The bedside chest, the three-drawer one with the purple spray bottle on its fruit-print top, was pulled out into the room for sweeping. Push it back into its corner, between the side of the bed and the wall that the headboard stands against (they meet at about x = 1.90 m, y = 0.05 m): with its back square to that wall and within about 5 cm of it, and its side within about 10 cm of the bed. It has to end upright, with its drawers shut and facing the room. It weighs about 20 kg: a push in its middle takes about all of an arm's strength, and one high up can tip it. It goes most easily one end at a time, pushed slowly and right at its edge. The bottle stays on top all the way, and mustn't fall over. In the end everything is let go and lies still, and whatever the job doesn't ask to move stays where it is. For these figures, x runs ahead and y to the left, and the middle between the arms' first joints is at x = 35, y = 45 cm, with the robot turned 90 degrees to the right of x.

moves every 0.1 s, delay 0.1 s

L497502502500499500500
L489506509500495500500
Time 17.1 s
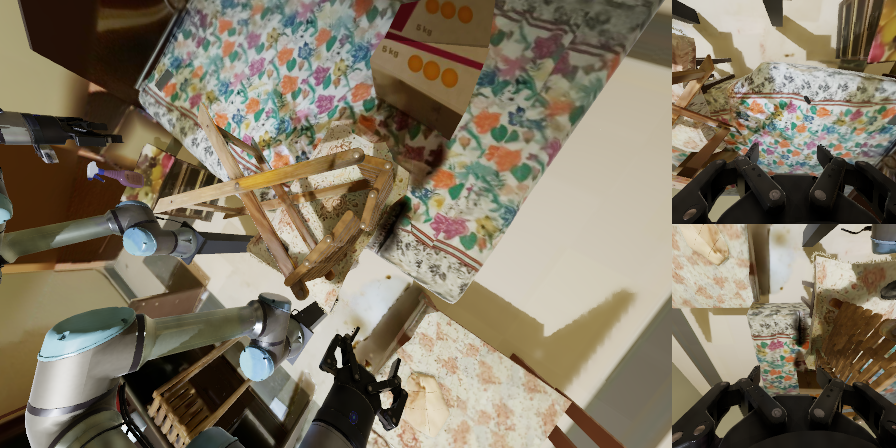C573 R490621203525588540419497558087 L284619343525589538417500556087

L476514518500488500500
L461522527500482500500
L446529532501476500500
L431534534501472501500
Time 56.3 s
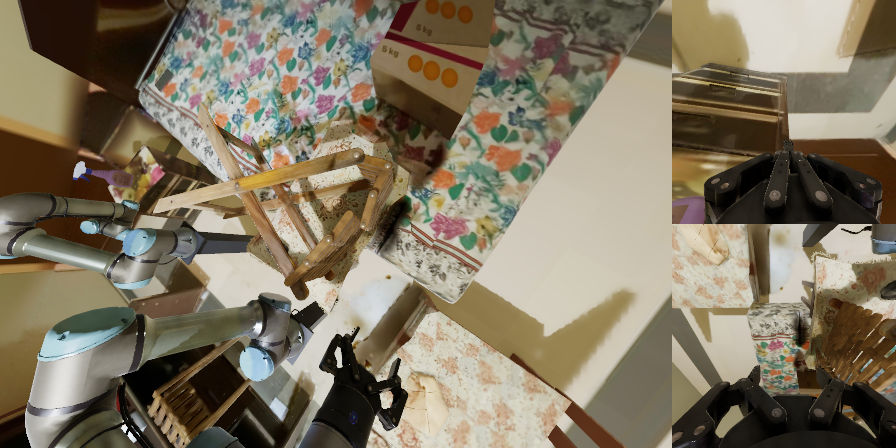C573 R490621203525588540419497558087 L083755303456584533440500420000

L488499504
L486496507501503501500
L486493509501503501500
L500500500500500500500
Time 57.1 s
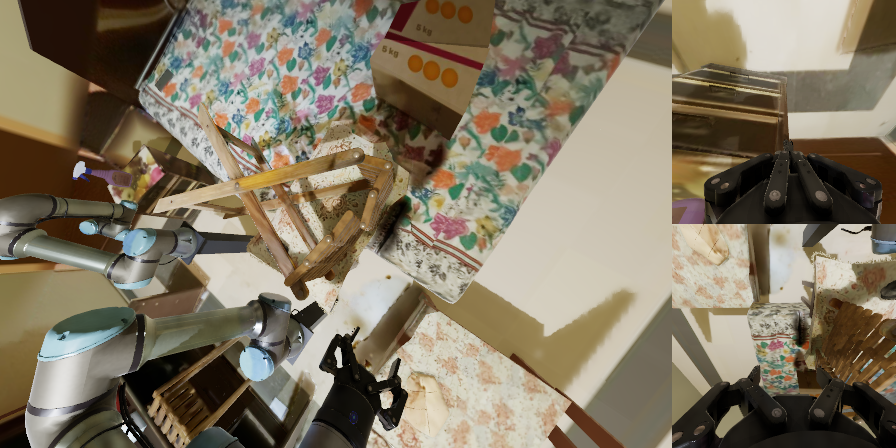C573 R490621203525588540419497558087 L082756303457584533439500421000

hold
hold
L494497502501501501500
L489495504
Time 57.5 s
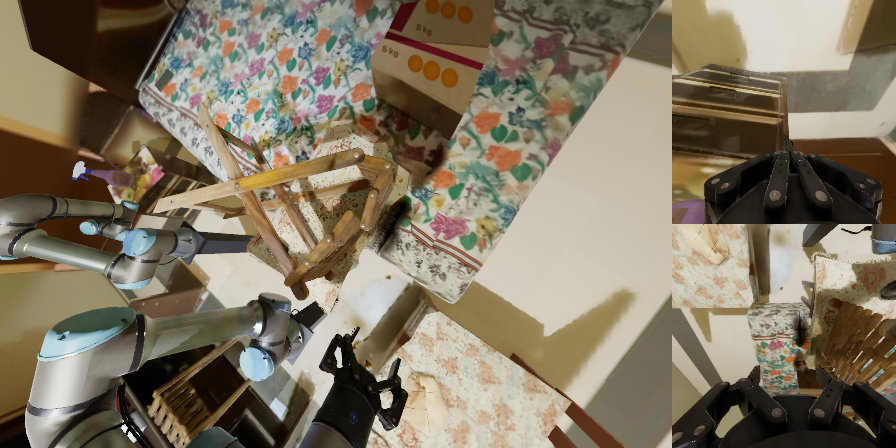C573 R490621203525588540419497558087 L082756303457584534439500421000

L487495505
L488497505500502500500
L487495506501503501500
L486493509501504501500
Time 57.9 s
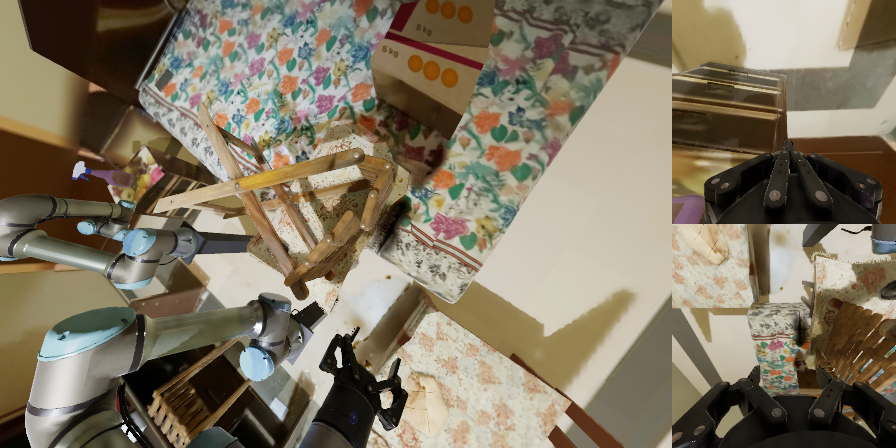C573 R490621203525588540419497558087 L079755303457584534438500422000

L500500500500500500500
L500500500
L508502496
L506500498
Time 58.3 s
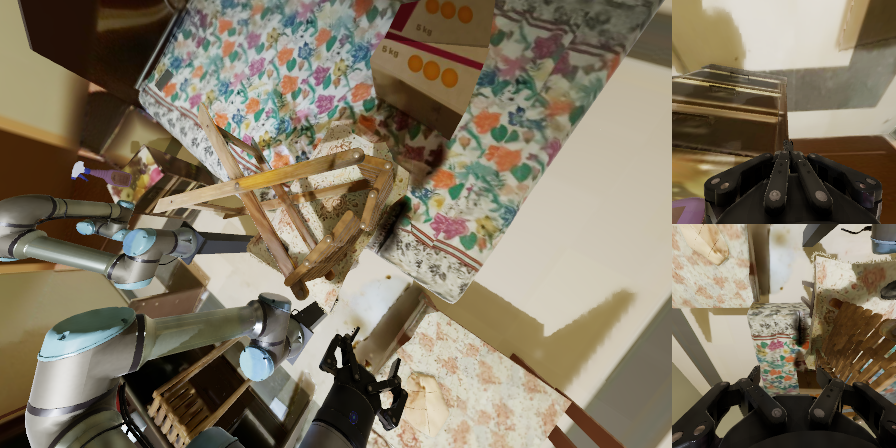C573 R490621203525588540419497558087 L079756303458584534437500422000

L503500499
hold
hold
L494498503
L489496505501501501500
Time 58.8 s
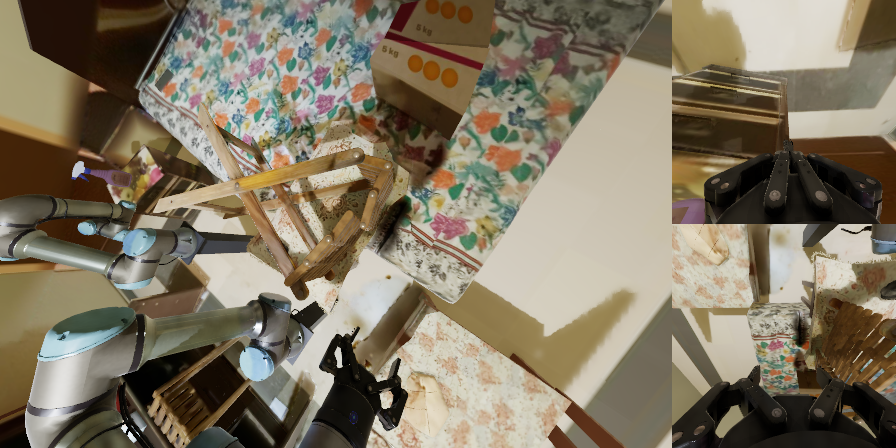C573 R490621203525588540419497558087 L080756303458584534437500422000

L487495506
L489497506501502501500
L488497507501503501500
L500500500500500500500
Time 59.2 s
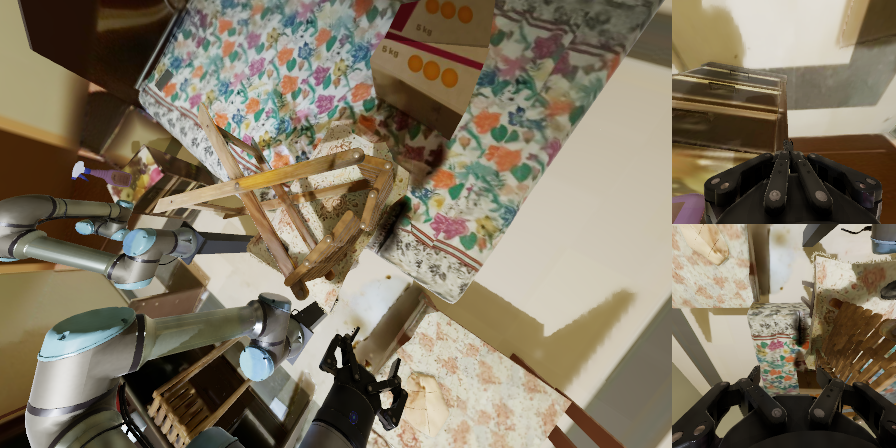C573 R490621203525588540419497558087 L077755304458584535437501423000

L500500500
L511502495
L505500497
L502500498
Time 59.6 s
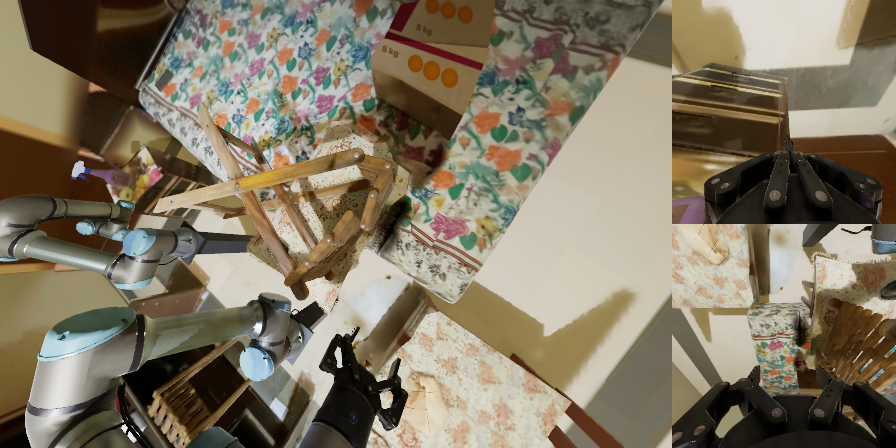C573 R490621203525588540419497558087 L078756304458584535437500423000

hold
L494498502501501501500
L489497505
L487498505
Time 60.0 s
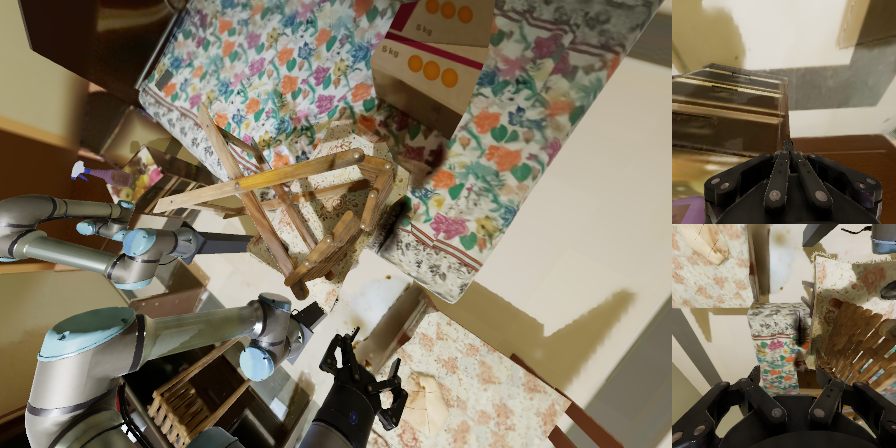C573 R490621203525588540419497558087 L077755304457583536436500423000

L490501505500502500500
L488498507500503501500
L488496509500504501500
L500500500500500500500
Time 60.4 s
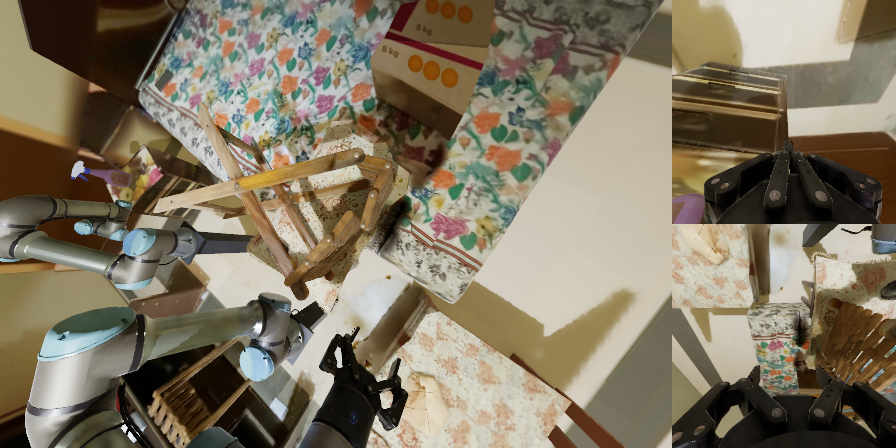C573 R490621203525588540419497558087 L075755305459584536435500424000

L500500500
L510502495
L507500496
L502500498
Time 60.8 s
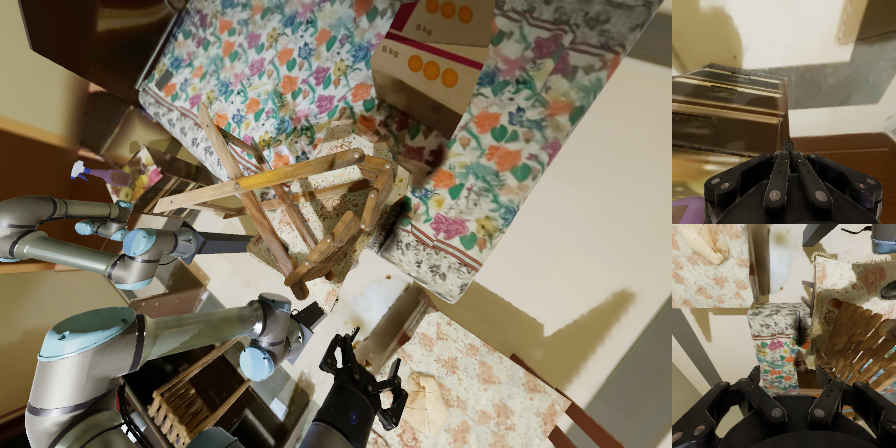C573 R490621203525588540419497558087 L076756304459584536435500424000

hold
hold
L495498502
L489497505501500501500
L487497506
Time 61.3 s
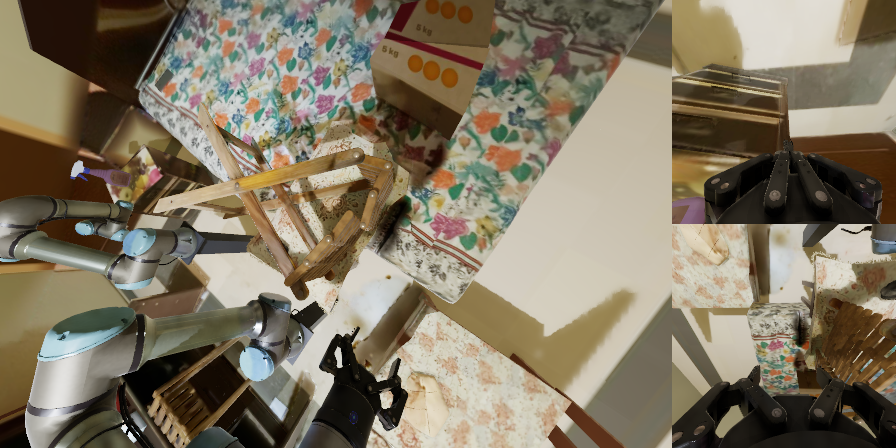C573 R490621203525588540419497558087 L075755304458584536435500424000

L488498506501502501500
L489498507500503500500
L488496510501504501500
L500500500500500500500
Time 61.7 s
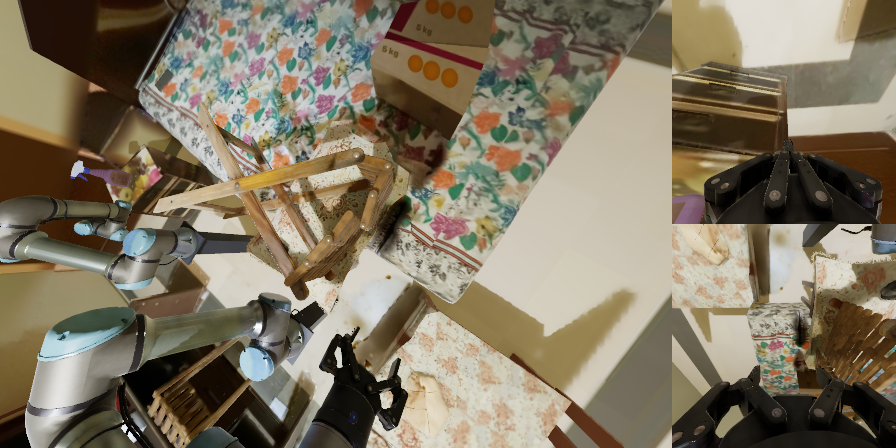C573 R490621203525588540419497558087 L073755305458583536435501424000

L500500500
L503498499
L506499499
L502501499
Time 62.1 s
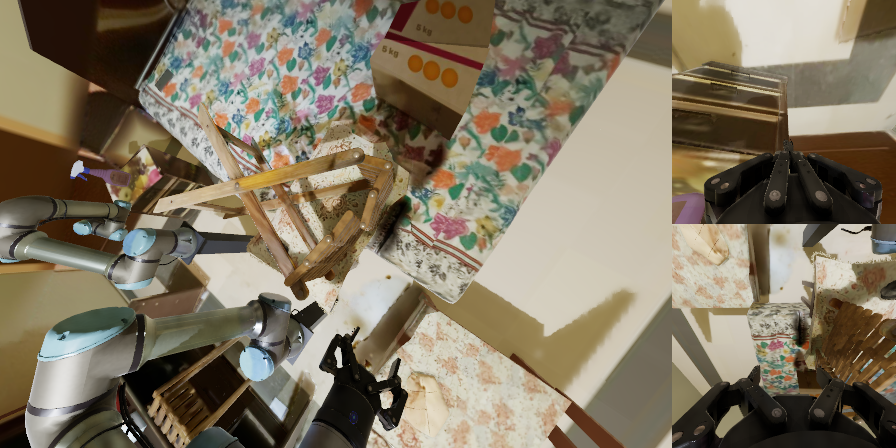C573 R490621203525588540419497558087 L074755304459583536435501424000

hold
L494500503500502501500
L489500506500503501500
L489501506500503501500
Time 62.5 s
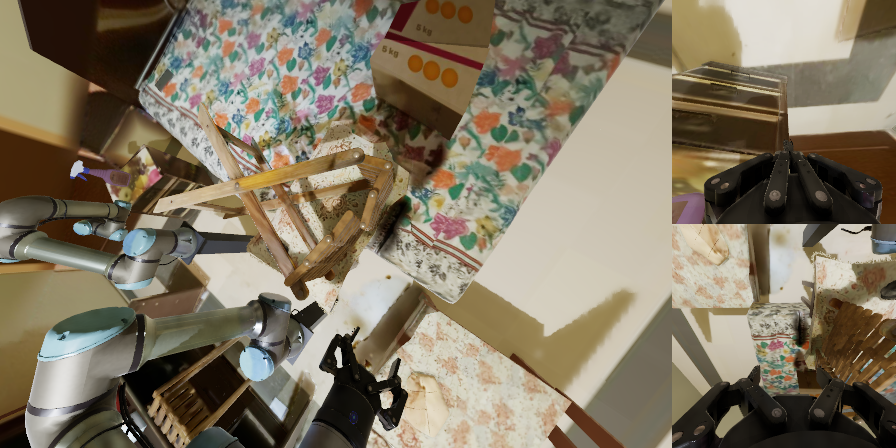C573 R490621203525588540419497558087 L073754305458583537434500425000

L491502506500503500500
L500500500500500500500
L500500500
L505500498
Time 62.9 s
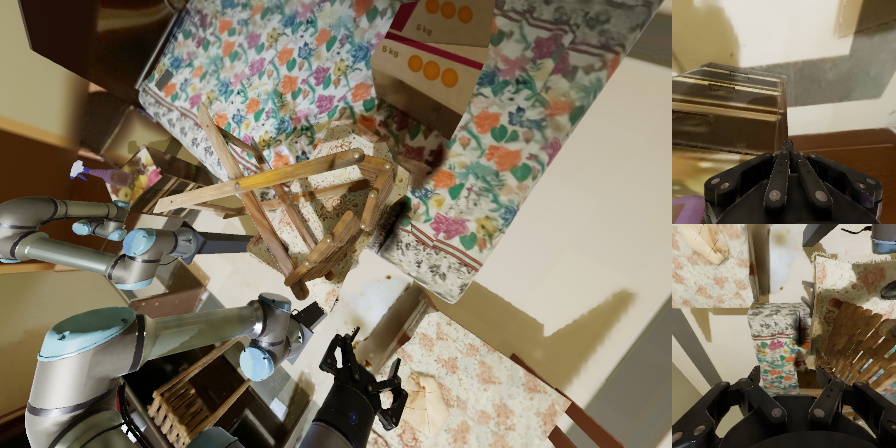C573 R490621203525588540419497558087 L072755305459584537433500426000

L503499499
L503501499
hold
hold
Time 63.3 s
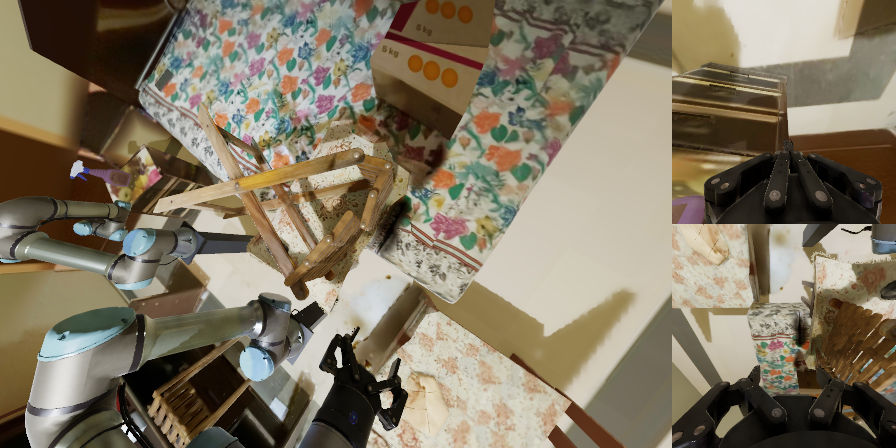C573 R490621203525588540419497558087 L073755305459583537433500426000

L494499503500501500500
L489499506501502500500
L488499506
L490499507501502500500
L489496510500503501500
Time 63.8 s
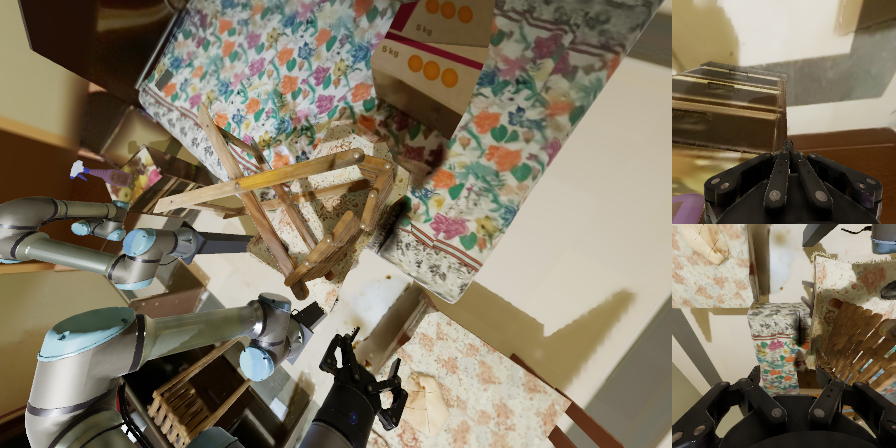C573 R490621203525588540419497558087 L070755305460583538432501427000

L500500500500500500500
L500500500
L503499498
L503498499
